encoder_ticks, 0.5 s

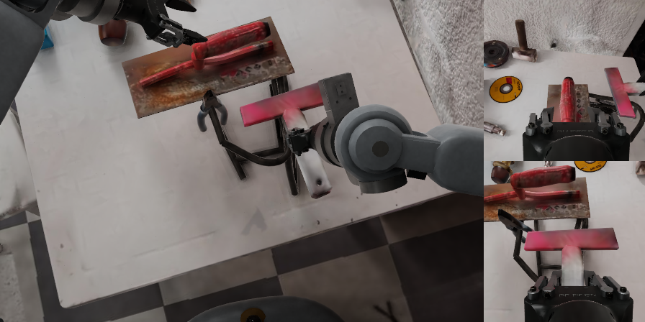R joints 7 37 -56 125 142 -24 72, 420 -120 175, 36 14 -92, 14 -99 -10, 36. L joints -14 -54 50 -66 -41 36 64, 604 23 261, 5 -66 -75, -98 -18 9, 58. Camera 145 25 1151, 24 -4 -97, -16 -99 0
2128,2470,1411,3465,3665,1777,2868,36,1892,1430,2618,1297,1577,2454,2779,58

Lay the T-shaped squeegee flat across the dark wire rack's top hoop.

2130,2605,1353,3423,3664,1915,2897,0,1892,1430,2618,1297,1577,2454,2779,59
